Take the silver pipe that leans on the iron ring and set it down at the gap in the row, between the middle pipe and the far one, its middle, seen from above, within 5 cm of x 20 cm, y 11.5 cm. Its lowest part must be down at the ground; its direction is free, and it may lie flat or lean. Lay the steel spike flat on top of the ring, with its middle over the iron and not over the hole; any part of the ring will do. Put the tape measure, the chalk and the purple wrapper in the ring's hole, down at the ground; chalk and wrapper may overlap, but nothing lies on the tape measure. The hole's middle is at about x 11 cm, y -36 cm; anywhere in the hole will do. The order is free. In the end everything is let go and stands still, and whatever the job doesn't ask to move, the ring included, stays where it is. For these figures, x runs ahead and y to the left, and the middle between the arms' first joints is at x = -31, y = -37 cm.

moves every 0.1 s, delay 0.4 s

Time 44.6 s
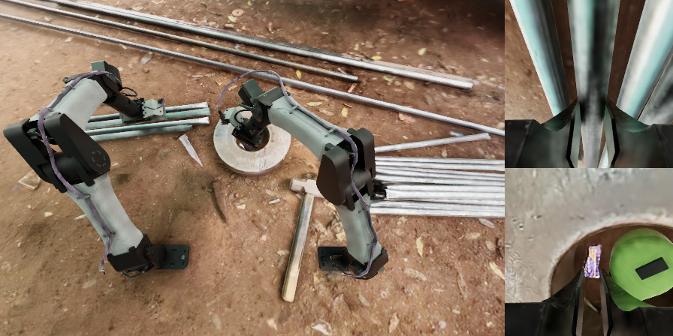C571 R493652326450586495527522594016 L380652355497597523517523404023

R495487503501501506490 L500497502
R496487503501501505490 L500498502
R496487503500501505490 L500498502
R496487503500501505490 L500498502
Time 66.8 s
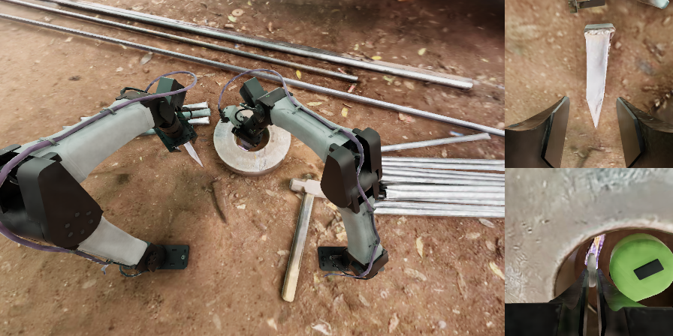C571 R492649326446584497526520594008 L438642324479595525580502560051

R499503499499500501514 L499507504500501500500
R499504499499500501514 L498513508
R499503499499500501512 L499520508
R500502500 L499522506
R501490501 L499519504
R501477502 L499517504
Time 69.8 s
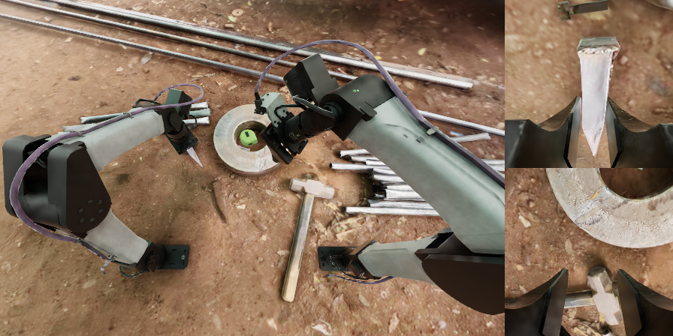C571 R520613303454587518557514581058 L438651324478595522580505560026

R530486486504510496507 L527437493504501498490
R531486485504510496507 L538444490505500497490
R531488484503510495500 L542452487504500497490
R530489483503510495506 L543461487504499498490
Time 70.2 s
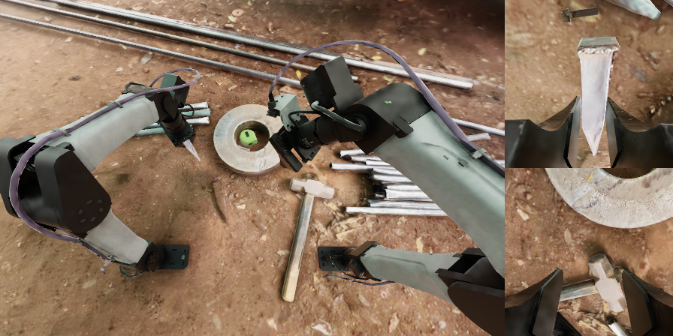C571 R526609299456586524563511577065 L439640327478595522581505559026

R529489485503510495506 L541467489504497498490
R529491485502509495500 L541475491504497499490
R529491486502509495505 L541481491502497500490
R528492485502509495505 L540485492502497500490
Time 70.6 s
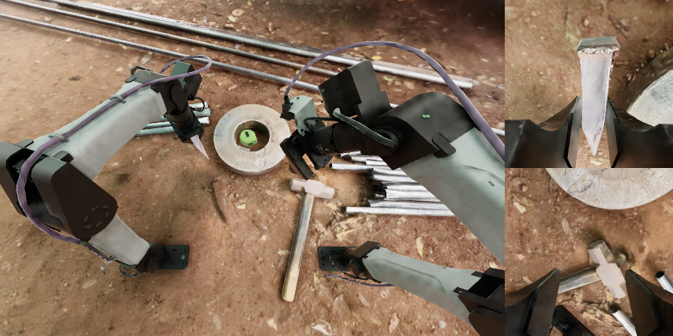C571 R532606295458586529568508573073 L453632325481595524583503556026

R527492485502508495500 L538484492502496500490
R525493486502508496500 L531489493503496500490
R523494489502507496500 L523493494503496500490
R520495491502507496500 L515496496503496501490
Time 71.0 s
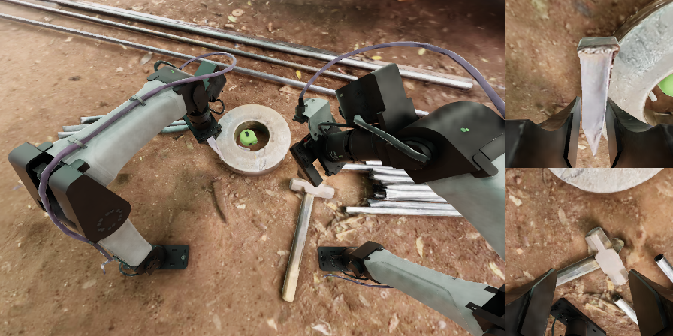C571 R537603291462587532572507569081 L468630322483595524583501556026

R517497493501505496500 L507493499504497501490
R516497494501505496505 L503494501504498500490
R516497494502505496505 L501494502505498500490
R515496494502505496500 L500496502505499500490
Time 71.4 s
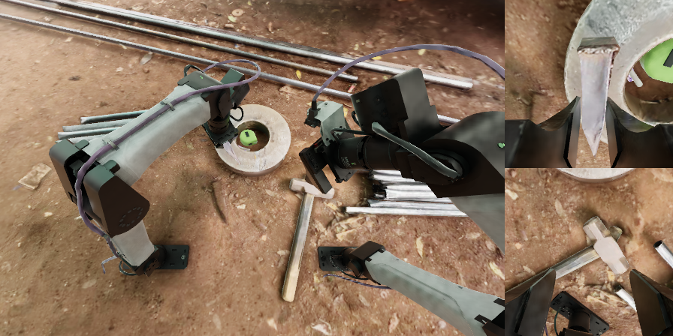C571 R541602288464587534575505566081 L477633320483596523582501557026

R515496494502505497500 L501496503505499500490
R514496496502504497500 L502492505505499499490
R514496496502504497500 L503492506506499499490
R515496495502504497500 L503494505505500499490
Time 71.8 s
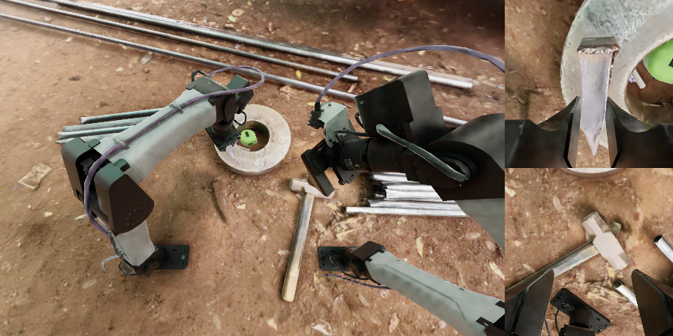C571 R542602287465587534576505565085 L477636318481596521581504558026

R515496494503504497500 L502496504505500499490
R514496494503504497500 L502494504505500499490
R513497495502504496500 L502492504505500499490
R512497497502504496500 L502491504504500499490
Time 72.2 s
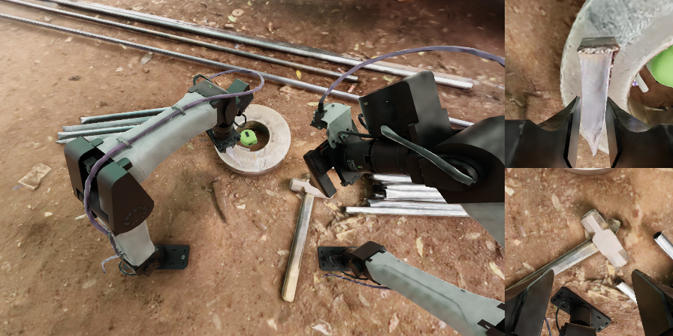C571 R543601286466587535577505564085 L478638319481596522581503558026

R511498498502504497500 L501490504504500499490
R510497498502503497500 L501490504504499499490
R510497498502503497500 L501491504504499499490
R510497498502503497500 L501490504504500499490
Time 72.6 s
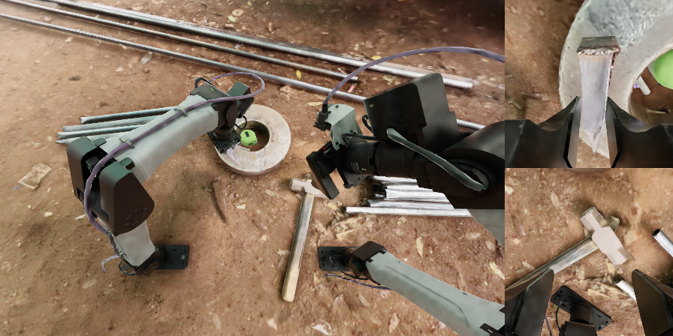C571 R544601286466587536577504563085 L478639319480596522581503558026

R510497498502503497500 L501490504504500499490
R510497498502503497500 L501490504504500499490
R510497498502503497500 L502490504504500499490
R509497498502503498500 L501490504504499499490
R506498499502502499500 L501491504504500499490
R504499500 L501491504504499499490
R502501500 L501491504504499499490
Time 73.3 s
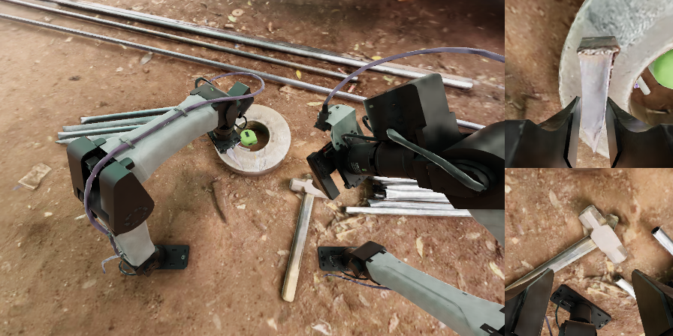C571 R545601285468588536578503562085 L478639319480596522581503558026

R502502500 L501491504504499499490
R501502500 L501491504504500499490
R501502500 L501491504504500499490
L501491504504500499490
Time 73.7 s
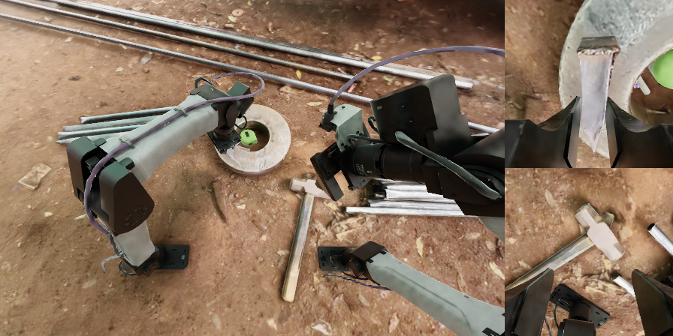C571 R547600285469587538579502561085 L478639319480596522581503558026

L501491504504499499490
L501491504504499499490
L501491504504500499490
L501491504504500499490
L501491504504500499490
L501491504504499499490
L501491504504499499490
L501491504504500499490
L501491504504500499520
L501491504504499499520
L502491504504499499517
L501492499
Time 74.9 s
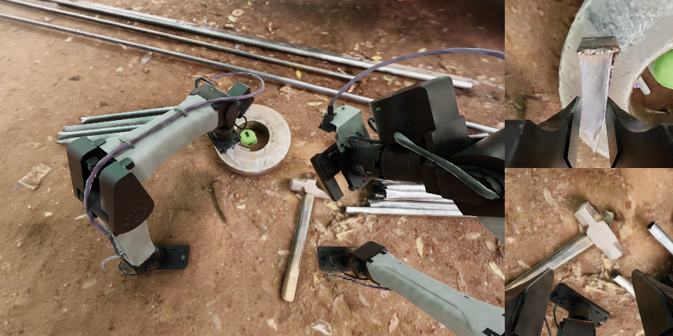C571 R547600285469587538579501561085 L478639319481596522581503558026

L501480496
L500466495
L499445493501501500517
L495430487501501501517
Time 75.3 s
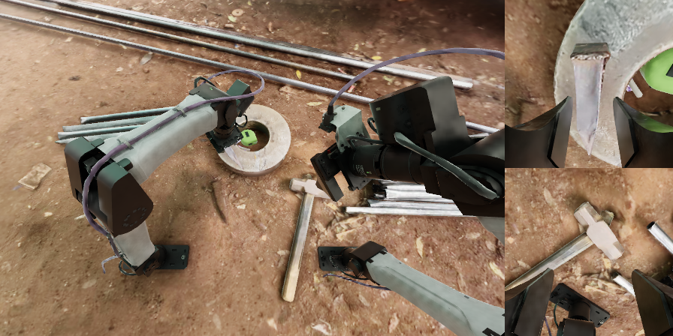C571 R547600285469587538579501561085 L478638321480594526581500559044

L487430472500500503528
L476437456498500505519
L471456450496500507519
L473470454495500506509
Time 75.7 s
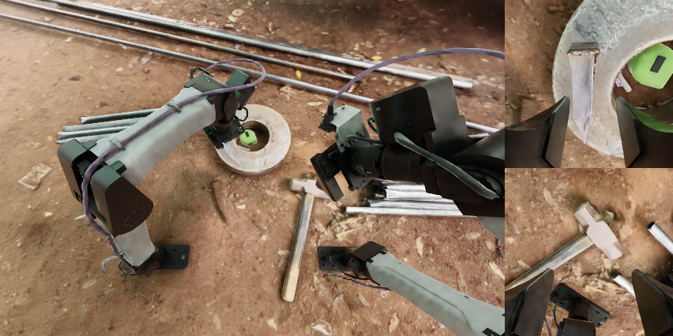C571 R547600285469587538579501561085 L480627324483593532581495559060

L479489465493500506505
L485501475492500506500
L491506482492500505500
L493505484493500504500
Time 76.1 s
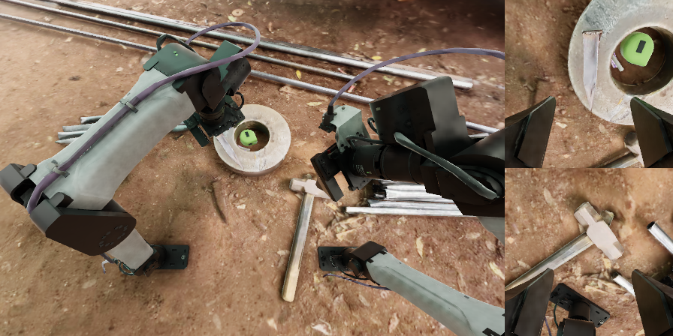C571 R547600285469587538579501561085 L475608316483591538581491558086

L493504484493500504500
L493504484493500504500
L493504484493500504500
L494504485493501504500
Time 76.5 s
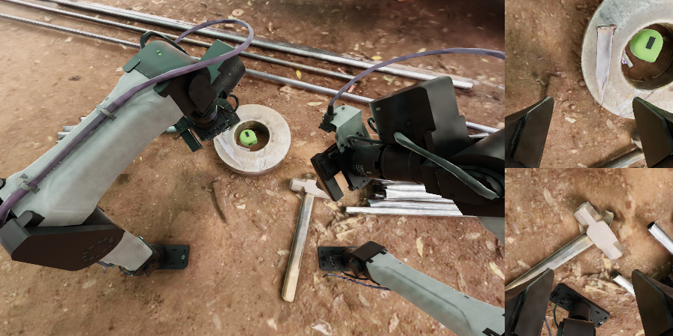C571 R547600285469587538579501561085 L474608314481591537581493559086

L494504485493501504500
L494504485493501504500
L494504485493501504500
L494504485493501504500
L494504486494501503500
L496503490495500502500
L497503493496500501500
L498501495
L499501496
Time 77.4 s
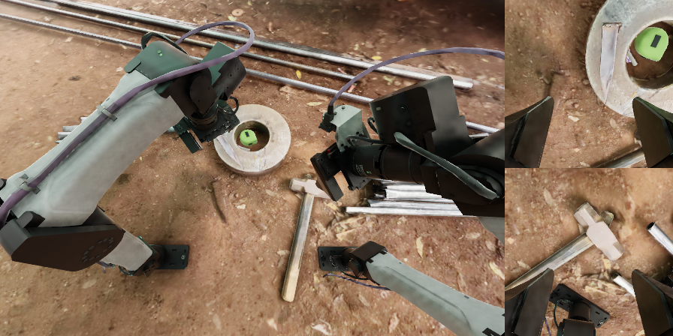C571 R547600285469587538579501561085 L473608312479591535581497558086

L500501497
L500501497
L500501497
L500501497
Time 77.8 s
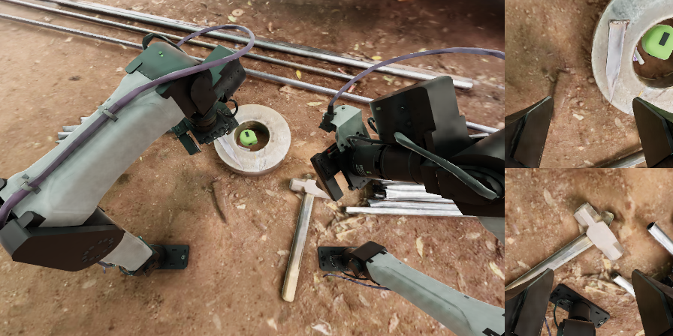C571 R547600285469587538579501561085 L472608311478592533581499558086

L500501497
L500501497
L500501497
L500501497
L500501498
L501501498
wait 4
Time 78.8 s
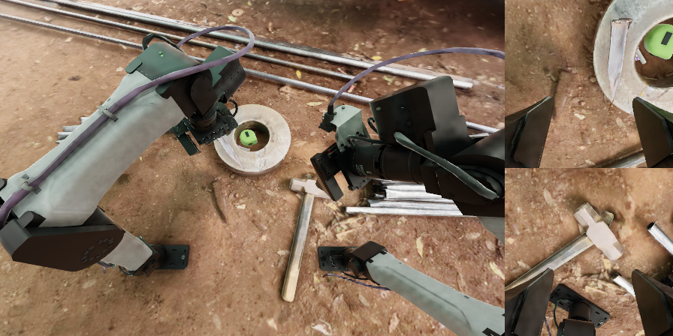C571 R547600285469587538579501561085 L472608310477592532581499558086

hold
hold
hold
hold
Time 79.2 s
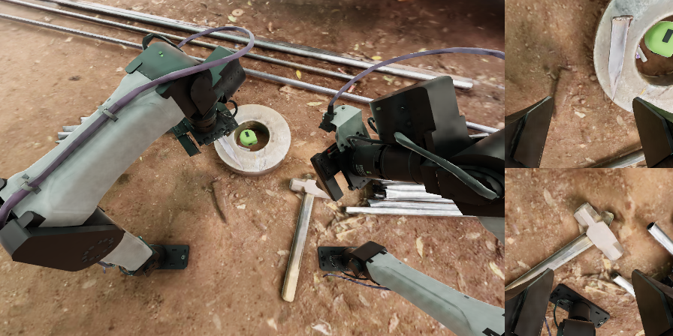C571 R547600285469587538579501561085 L472608310478592532581499558086

done
